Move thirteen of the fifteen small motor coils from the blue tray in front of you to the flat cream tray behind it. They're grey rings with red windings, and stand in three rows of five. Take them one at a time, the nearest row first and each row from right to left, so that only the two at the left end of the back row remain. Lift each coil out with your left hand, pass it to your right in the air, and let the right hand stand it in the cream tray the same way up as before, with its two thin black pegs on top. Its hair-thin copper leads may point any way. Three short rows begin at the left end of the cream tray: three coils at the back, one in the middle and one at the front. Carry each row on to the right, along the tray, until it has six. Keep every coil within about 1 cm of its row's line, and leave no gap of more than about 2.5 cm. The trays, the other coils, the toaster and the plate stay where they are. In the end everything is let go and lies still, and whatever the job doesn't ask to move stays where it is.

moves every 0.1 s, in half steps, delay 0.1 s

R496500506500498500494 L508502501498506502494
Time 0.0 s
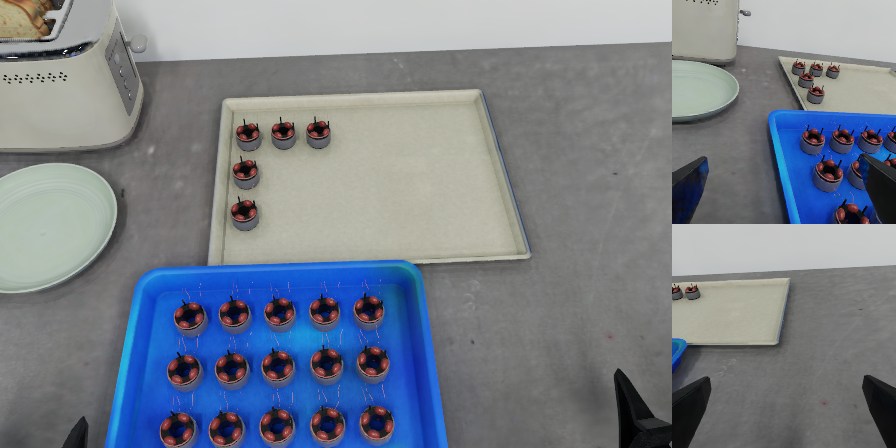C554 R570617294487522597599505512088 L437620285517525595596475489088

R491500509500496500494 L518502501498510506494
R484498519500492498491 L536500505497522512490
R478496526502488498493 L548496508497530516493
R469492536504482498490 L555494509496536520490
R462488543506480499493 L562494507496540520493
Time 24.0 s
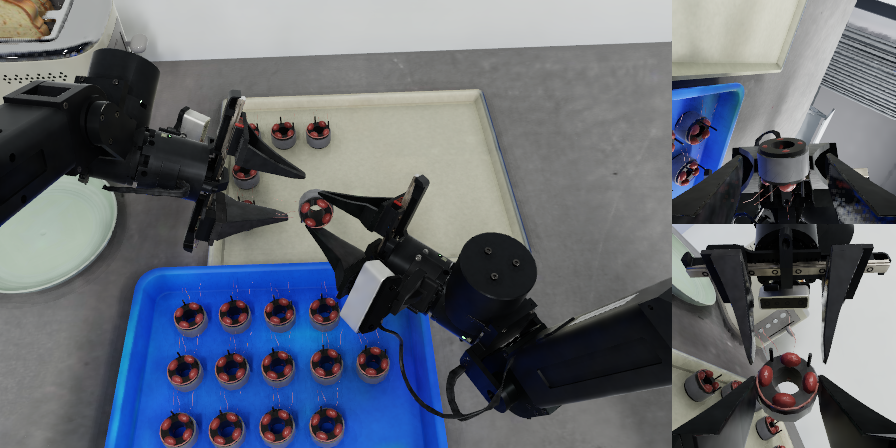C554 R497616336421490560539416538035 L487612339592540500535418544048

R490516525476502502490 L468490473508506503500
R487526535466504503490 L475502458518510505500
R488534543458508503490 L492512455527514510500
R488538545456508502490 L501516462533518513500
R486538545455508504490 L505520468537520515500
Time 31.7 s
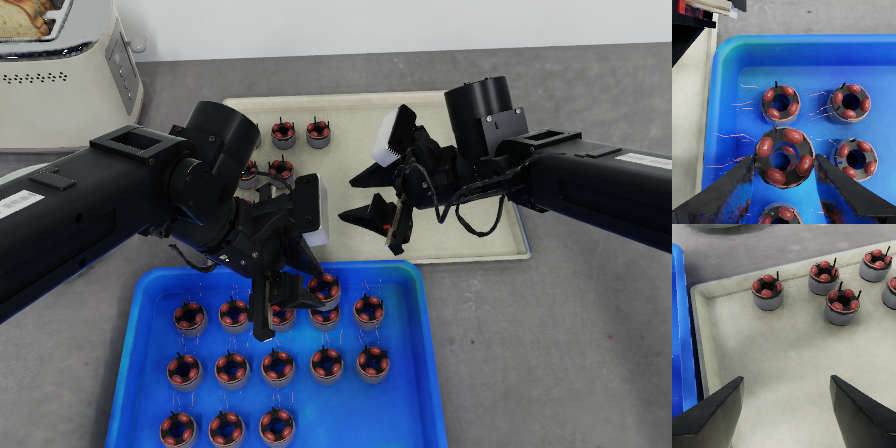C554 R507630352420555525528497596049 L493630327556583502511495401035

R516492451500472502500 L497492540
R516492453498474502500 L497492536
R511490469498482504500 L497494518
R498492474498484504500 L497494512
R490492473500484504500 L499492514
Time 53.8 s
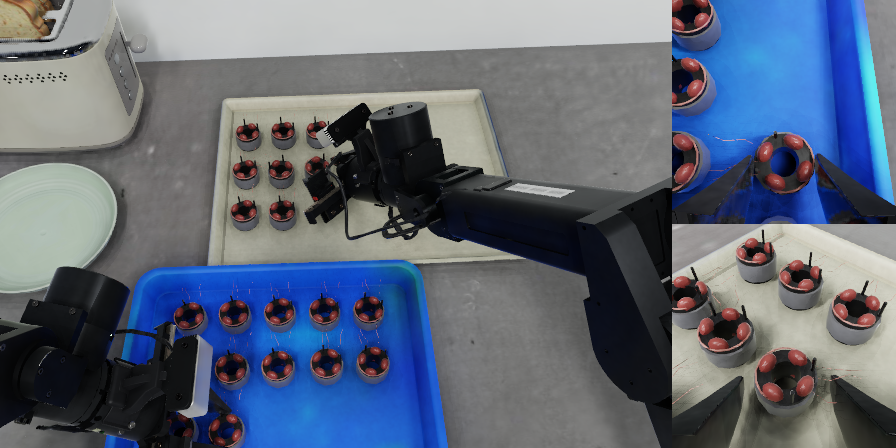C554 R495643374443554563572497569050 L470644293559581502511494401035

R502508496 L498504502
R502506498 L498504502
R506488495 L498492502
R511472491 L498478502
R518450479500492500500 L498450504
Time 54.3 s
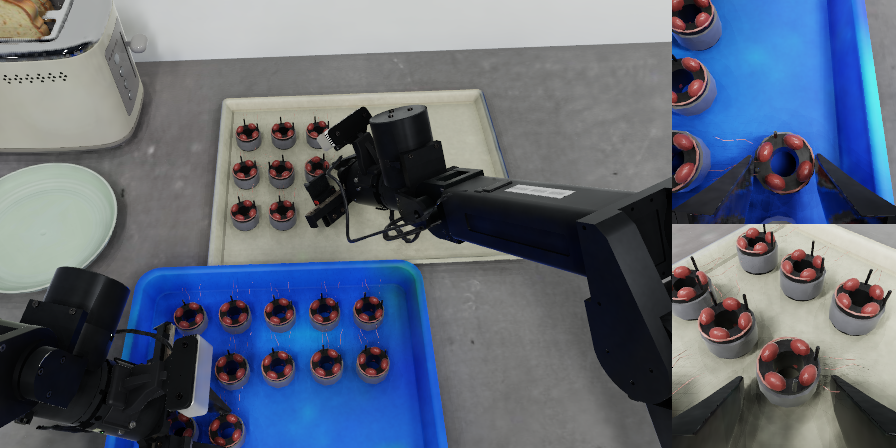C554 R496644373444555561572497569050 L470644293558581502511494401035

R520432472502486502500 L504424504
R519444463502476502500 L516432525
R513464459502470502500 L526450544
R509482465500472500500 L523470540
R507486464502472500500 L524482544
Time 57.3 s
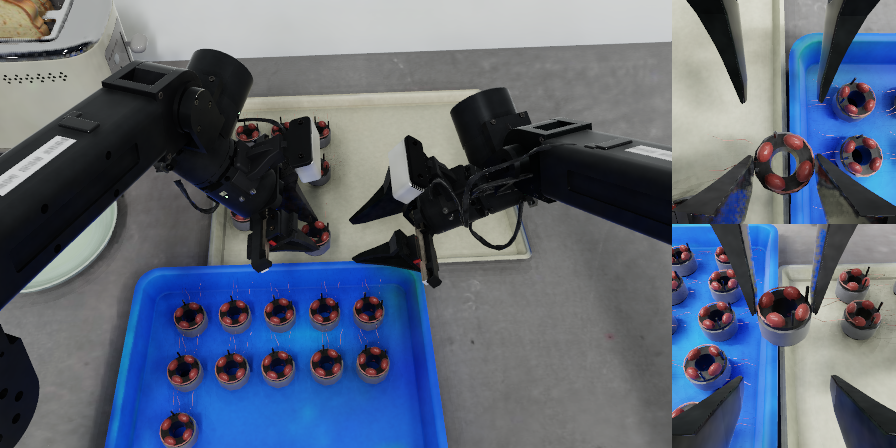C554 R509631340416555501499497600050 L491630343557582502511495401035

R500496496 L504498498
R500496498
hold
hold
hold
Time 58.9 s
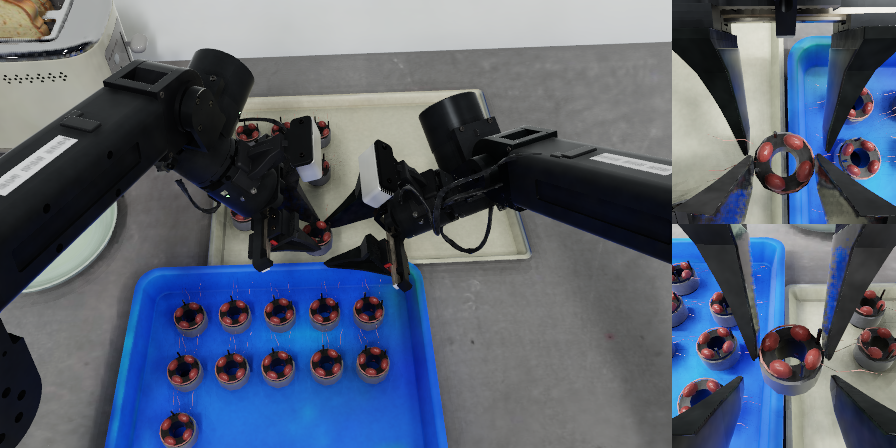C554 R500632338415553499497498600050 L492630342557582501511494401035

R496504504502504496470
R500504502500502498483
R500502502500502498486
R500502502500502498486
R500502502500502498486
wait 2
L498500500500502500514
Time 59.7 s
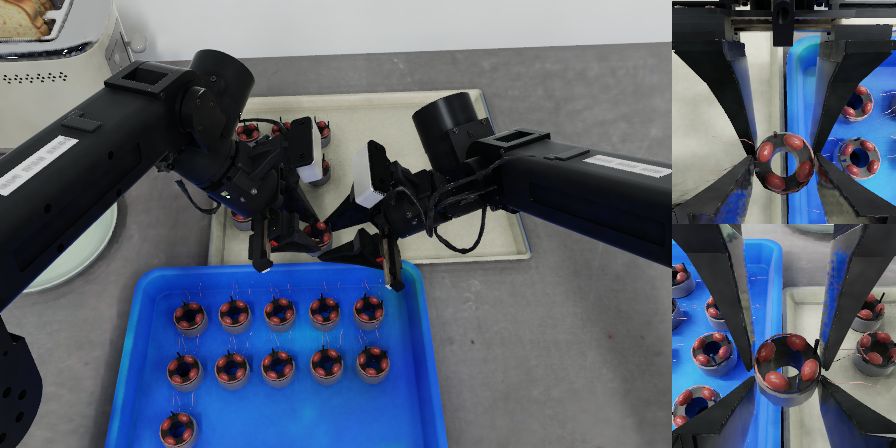C554 R499632339415553500498498600035 L492630342557582501511493401035

L500500500500502500514
L500500500500502500510
R496494498 L496506498
R496494498 L496506498
R496494498 L496504500
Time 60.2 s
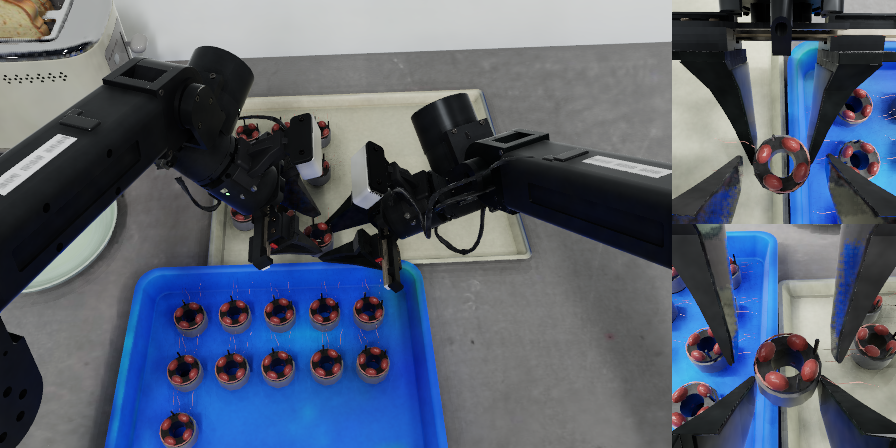C554 R499633339416555501500498600035 L492629342558581501510494401048

R496494498 L498504500
R498496498
hold
R504496500 L484494499
R508496501 L470490494
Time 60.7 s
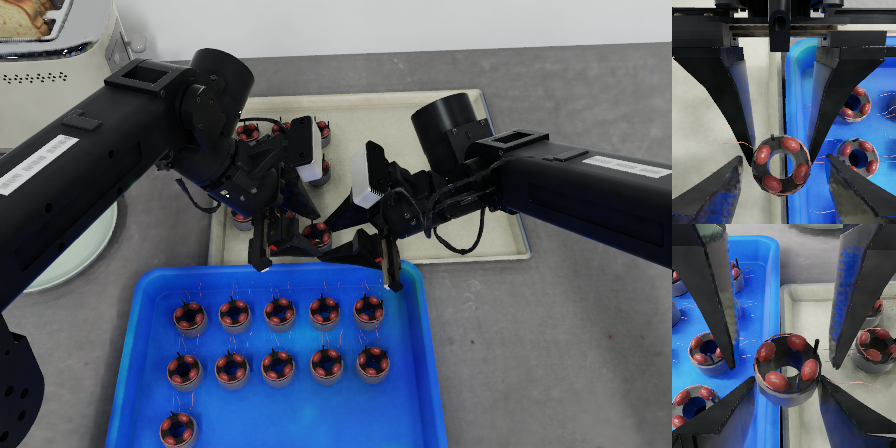C554 R499633339416554500499498600035 L492630342558582500509493401048

R511498507 L454492472
R515498515 L448490455
R513498517 L459490460
R508506519 L463494459
R504508520498502498490 L462500449
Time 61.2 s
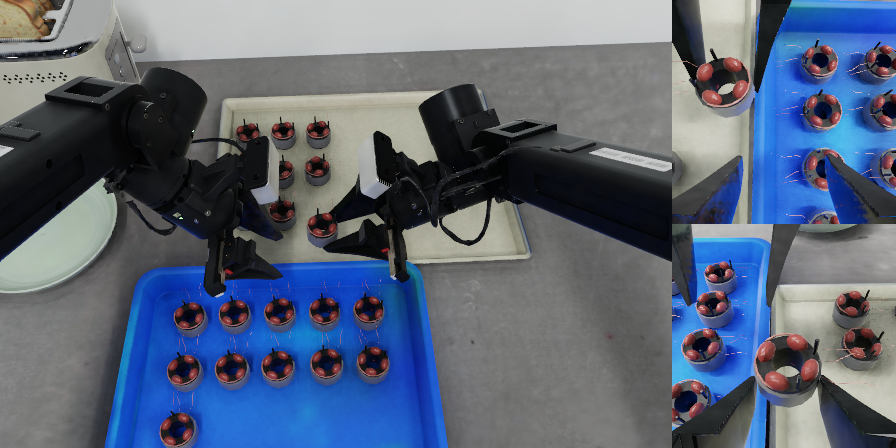C554 R501631342415553501499497600035 L481630334556583499510492401048

R506508525 L462498445
R506508529498506498490 L460498447504500496500
R505510531498508498490 L460498445504500496500
R503512530498510498490 L462498445
R503512530498510498490 L462500445
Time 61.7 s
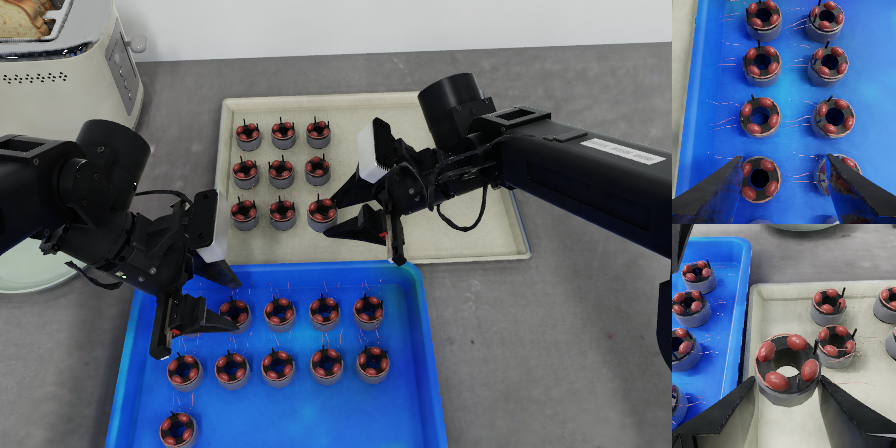C554 R500632347415553503501497600035 L470632319556583499511492401048

R503512532498510498490 L460500445
R503510530498508496490 L460500445
R504510528498508496490 L460500445
R506512525498508496490 L462502445
R506514521496508496490 L468500451
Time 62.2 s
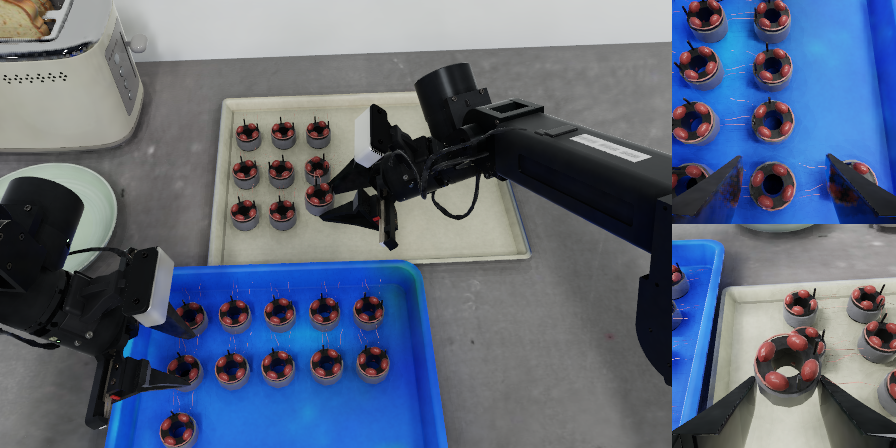C554 R499633353415553506505497600035 L460633306557582500511493401048

R507512517498506496490 L483496468
R507510515498506496490 L486496473
R507510515498506498490 L486498473
R507512513498506496490 L484498473
R507510513498506496490 L488496477500500496500
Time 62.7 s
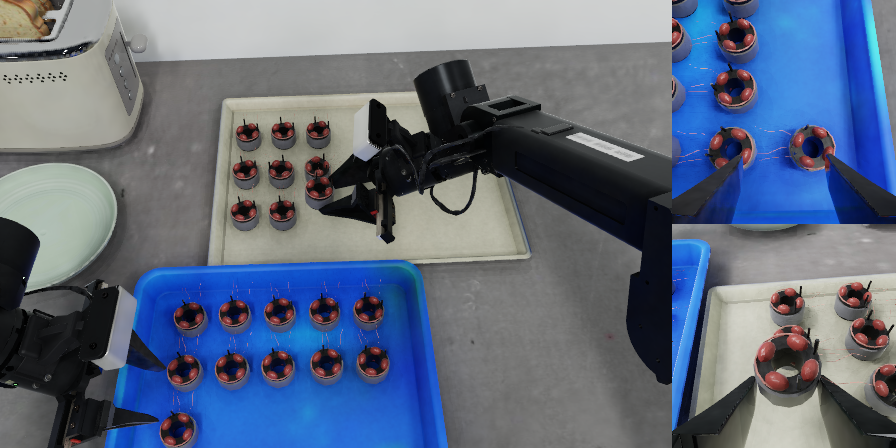C554 R499633356415553508508497600035 L454634298557582501510494401048

R505510512498506496490 L492494479
R505510508 L497494486
R507512509 L499494488
R505510508 L497496486
R505510508 L495496484
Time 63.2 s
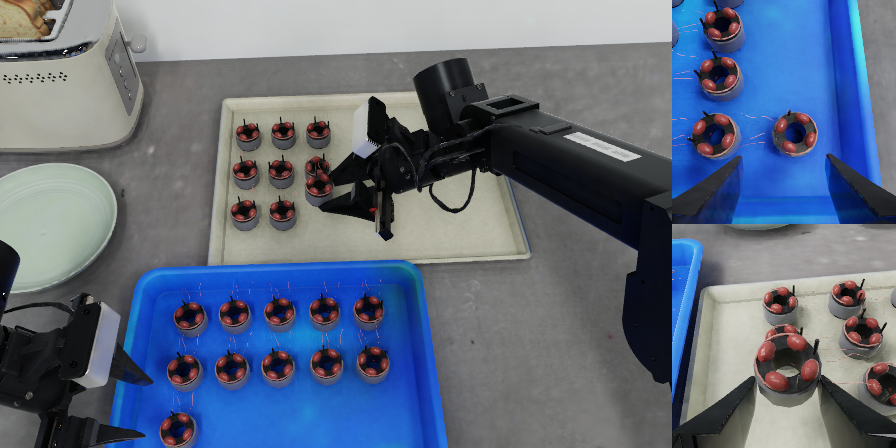C554 R499633357416553509509497600035 L452635295557582501510494401048

R507510511 L493496483
R507510509 L497494488
R508510505 L503494492
R508510505 L504494496
R508510505 L504494496
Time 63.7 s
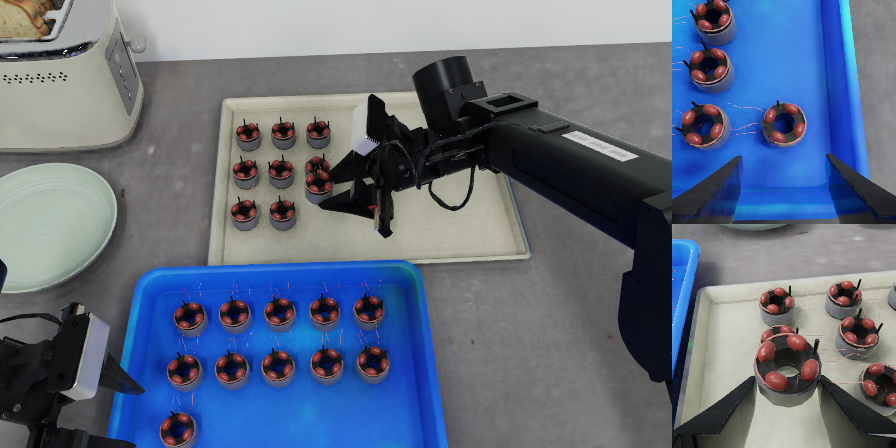C554 R499633358416553509509497600035 L450635293557582501510494401048

R508510505 L504492496
R506508504 L504492496
R502506502 L502496498
hold
hold
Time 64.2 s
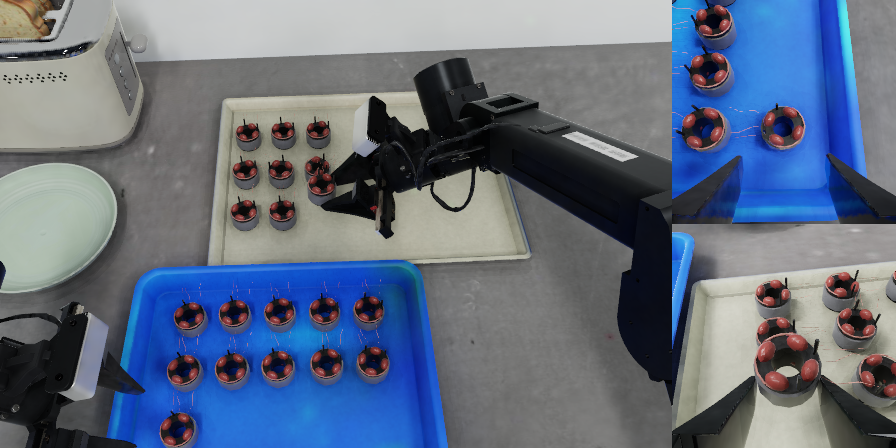C554 R500635358417554510510498599035 L451634293558581501510494401048

hold
R500514500 L510514499
R498528500 L520528500
R498544500 L528540504
R498550502 L531548509
R498540502 L525540510
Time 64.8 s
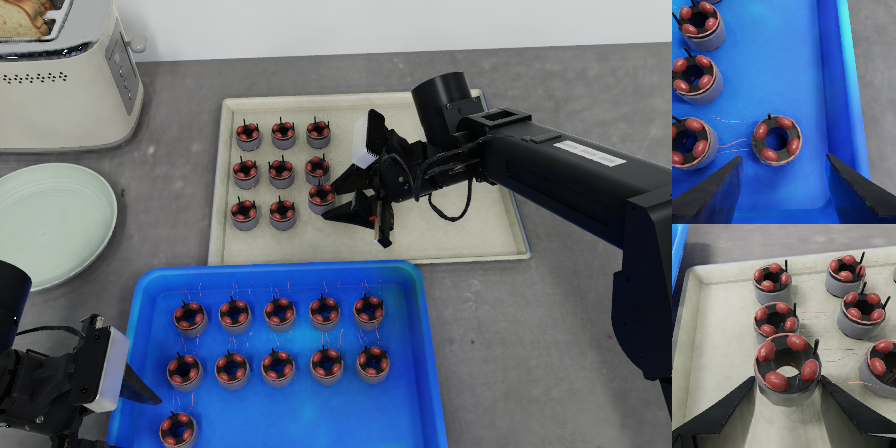C554 R500640358417555510511498599035 L455640292559581500510493401048

R498528502 L517530509
R498512502502502502516 L507516509502496500473
R498502502502502502516 L501508506502498502473
R500502500500502500512 L500504504500498502484
L500504502500498502486
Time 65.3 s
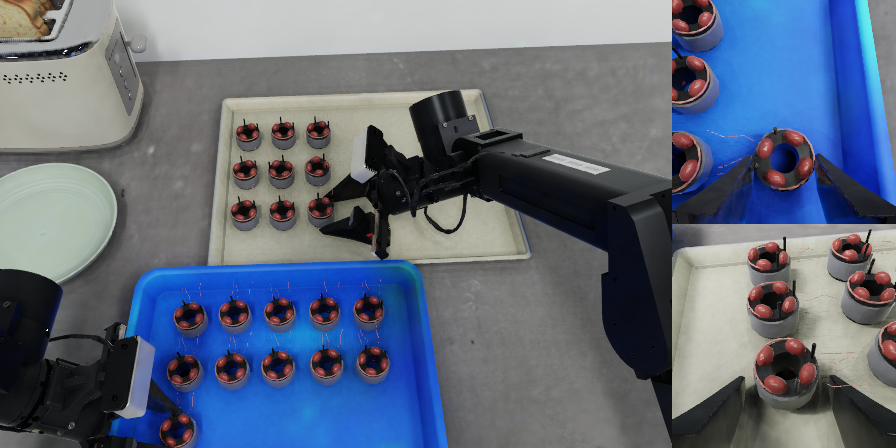C554 R499645358416553510511498599049 L458645293559581501511494401035

L500504502500498502486
L500504502500500502486
hold
hold
hold
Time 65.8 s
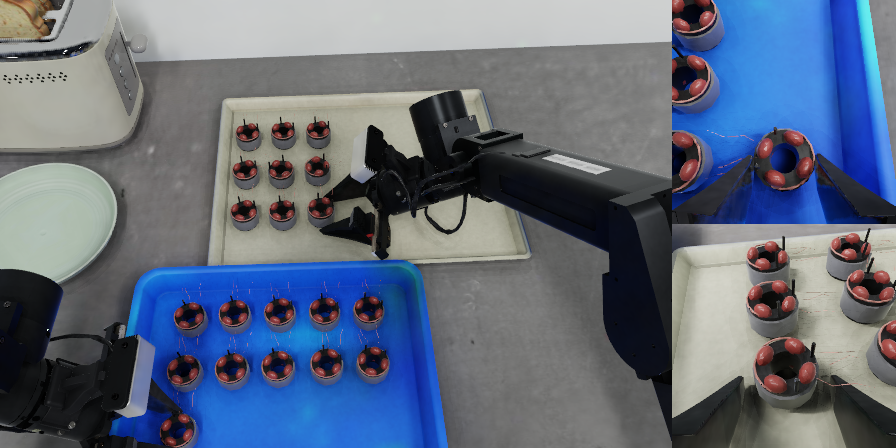C554 R499645358416554511511497599050 L458645293559581502511494401035

R502496500 L500486500
R506490499 L500466500
R510482499 L505442508
R512472499 L511424517
R512470501 L513430515
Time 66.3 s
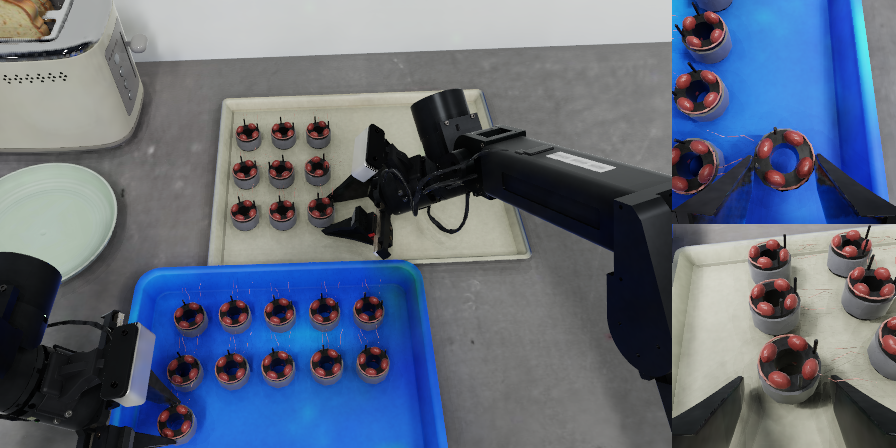C554 R500644358417555511512499599050 L458638294557582502510495401035

R512468497 L524454528
R513466491502494502500 L536474547
R513462487504494502500 L543484560
R509468491504494504500 L527488540
R505472482503492506500 L527490542
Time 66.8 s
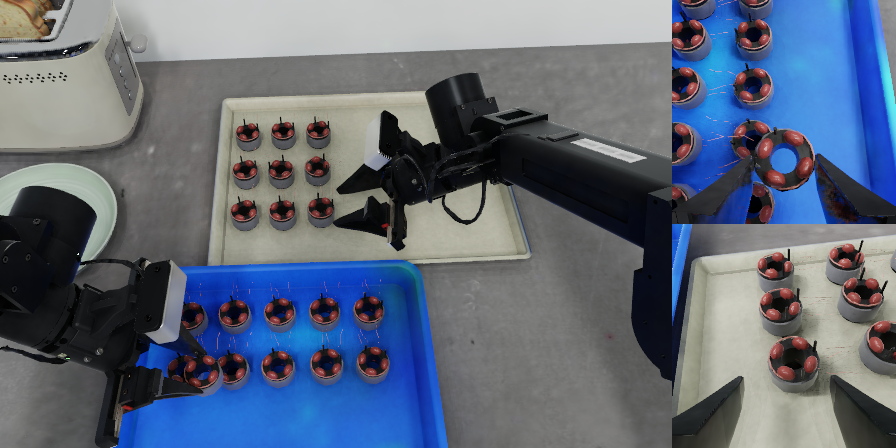C554 R504638356418556511512498599050 L465631304557582501510494401035

R508474473502490504500 L534490553
R511468467502490504500 L543490564
R506474478501492506500 L527490542
R502482476501492506500 L527492542
R502486470501492506500 L534492553
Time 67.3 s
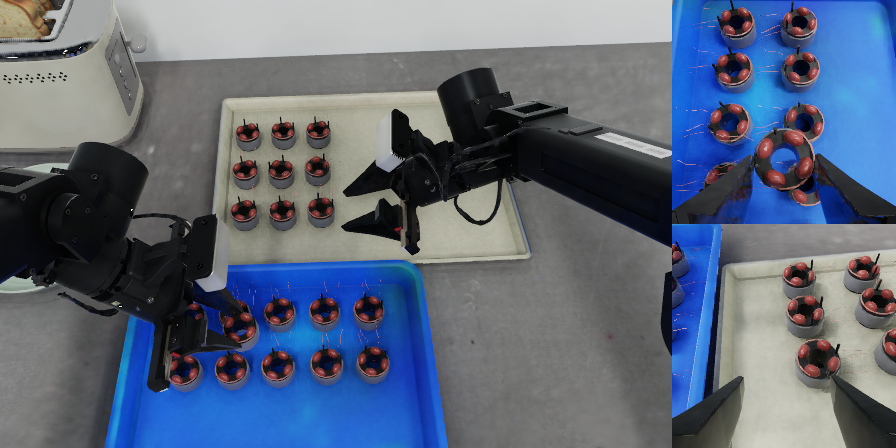C554 R506634351417556507508499600050 L473631315557582501510494401035

R503482466503490506500 L543490564
R500480480505492506500 L527492542
R498482482503492506500 L525492540
R498484478503492506500 L532492551
R498484476501492506500 L537492557
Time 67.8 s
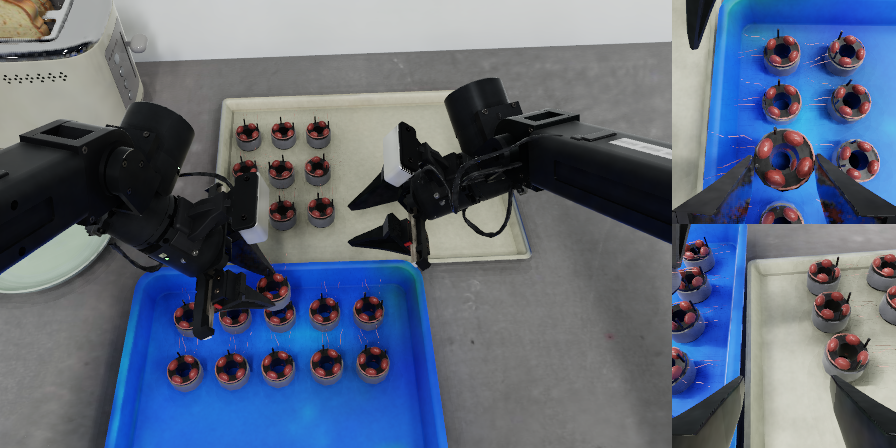C554 R508633346417556505505499600050 L481630327557582501511494401035

R496484482503492506500 L525494536
R495486484503494506500 L518494530498500498490
R497488484501494506500 L516492529
R495486488503494506500 L518492530
R495486490503494506500 L514494521
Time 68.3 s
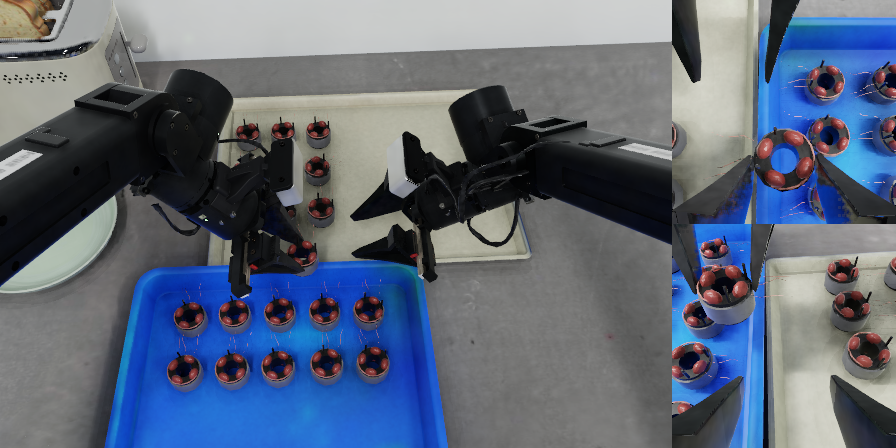C554 R509633342417556503502499600050 L488630336557582501510494401035

R495486490503494506500 L511496517
R495486494501494506500 L505496512
R495486494501494506500 L503494512
R495486492501496506500 L505494512
R495488492501496506500 L507494515
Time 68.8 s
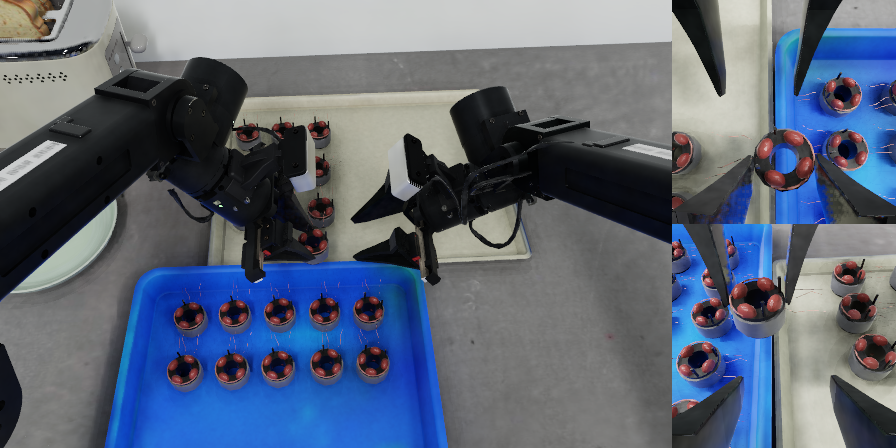C554 R509632340417556502501499600050 L490630340557582501510494401035

R495486492503496506500 L507496513
R495486494503496506500 L503496510
R492486497503496506500 L501496506
R492486497503496506500 L500496504
R494486498503496506500 L498496502
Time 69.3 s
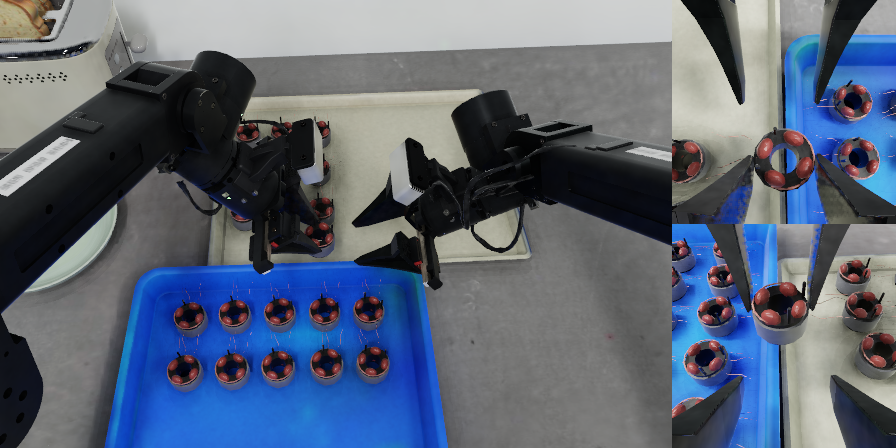C554 R509632339417556501501499600050 L492630342557582500510494401035

R494486498501496506500 L498496504
R494488500501496506500 L498494504
R496490500 L498496504
R498496498 L498496502
hold
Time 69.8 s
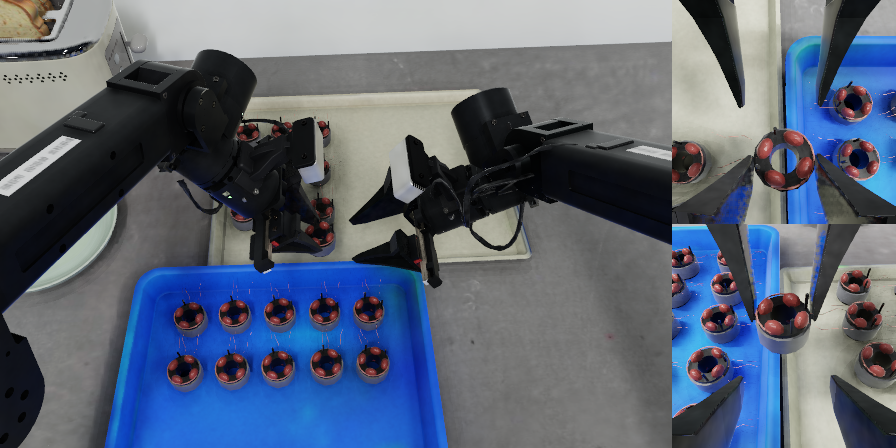C554 R509631339416554501499498600050 L492630342557582501510494401035

hold
hold
hold
hold
R488502499
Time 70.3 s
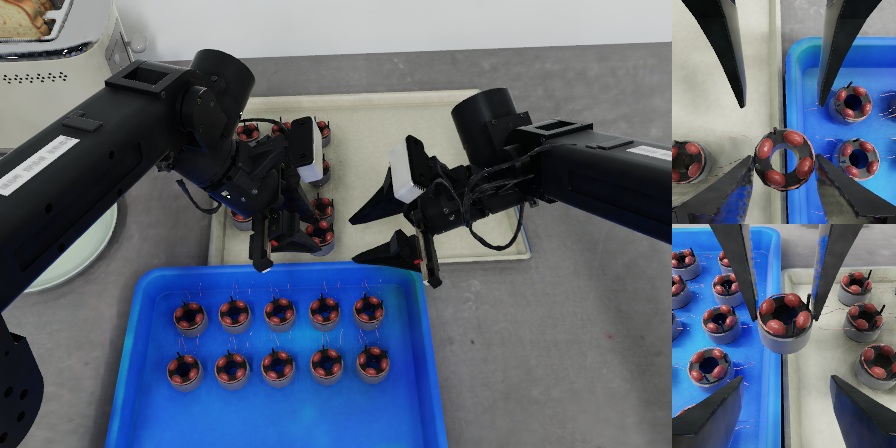C554 R508631339416554500499498600050 L492630342558582500510493401035

R476504498
R464504499
R460508501
R468510503
R478510504
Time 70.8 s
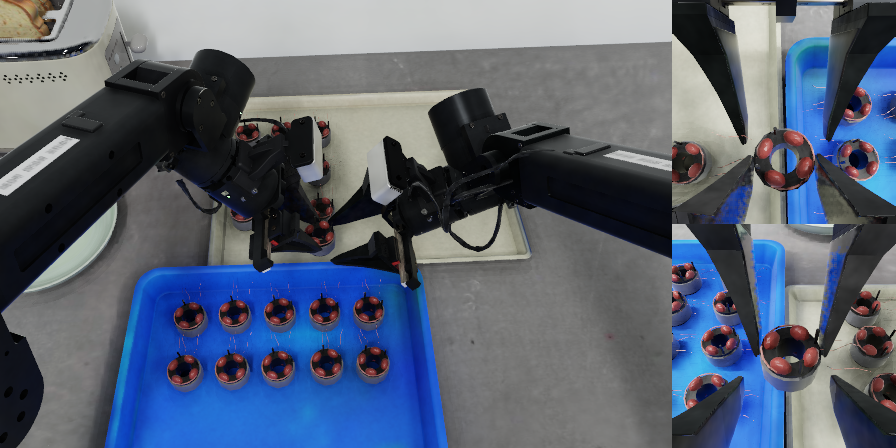C554 R502630338415552499497497600050 L492630342558582500510493401035

R490508505500504496471
R498508506500504496471
R500510504500502496483
R502510502498502496486
R502508504498502498486
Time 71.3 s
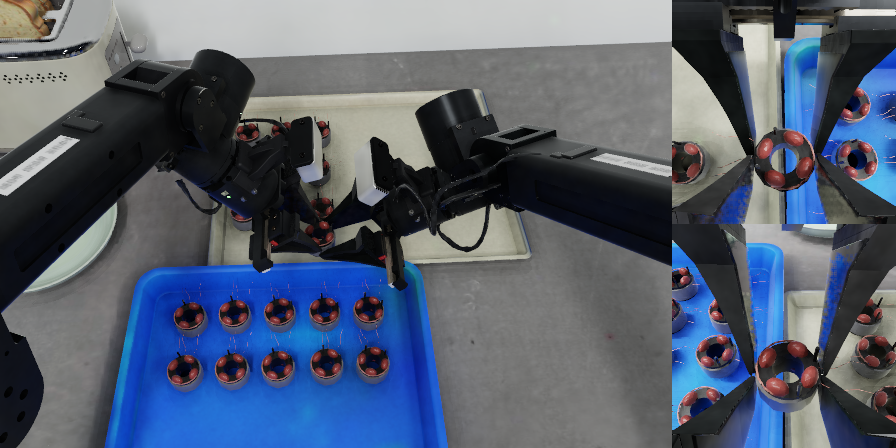C554 R500631338415553500498497600035 L492630342558582500510493401035

R502508502498502498486
R502508502
R502508502
R502506502 L500500502502500500514
R502506502 L500500502500500500514
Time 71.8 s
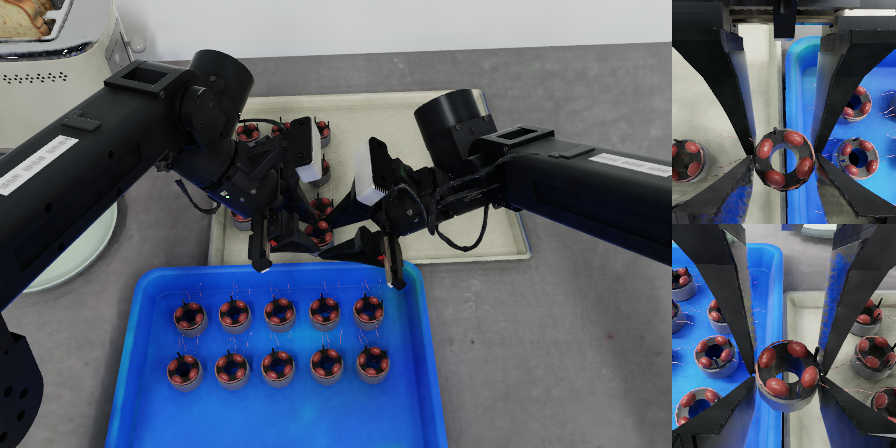C554 R499631338415553500498497600035 L492630342558582500510493401036

L500498500500500500511
R496490498
R496486498 L496504496
R496488498 L498504498
R496490500
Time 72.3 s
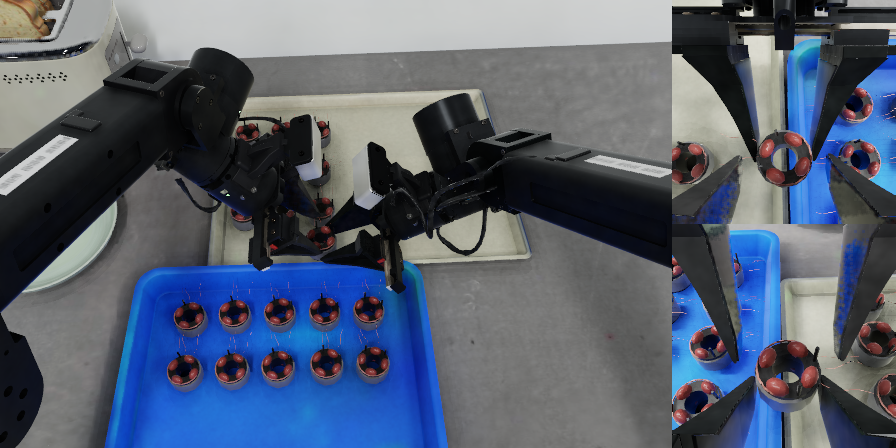C554 R500633339416555500500499600035 L492629342558581501510493401048

R498490500
R500494500
R514494505 L492498499
R527496510 L484494501
R533500539500508498490 L474488496
